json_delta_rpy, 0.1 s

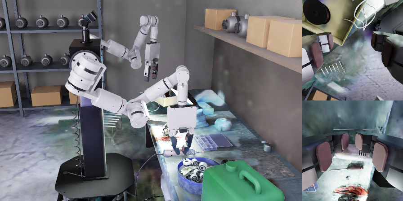R 506 -363 51, 0 0 -100, -100 -2 0, 27. L 443 440 259, -8 -2 -100, -65 -76 7, 102. Camera 134 -1829 914, 13 93 -34, 99 -14 0

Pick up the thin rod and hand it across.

{"right": {"grip": 0.25}}
